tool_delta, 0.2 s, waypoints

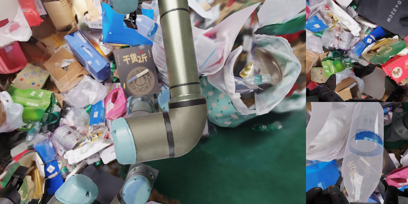R -67 622 495, 11 99 4, -27 6 -96, 62. L -446 592 -146, -44 89 13, -34 -3 -94, 87. Camera 1308, 0 98 22, 100 0 0

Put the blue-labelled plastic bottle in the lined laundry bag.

R562452493499499524460 L500500500500500500501
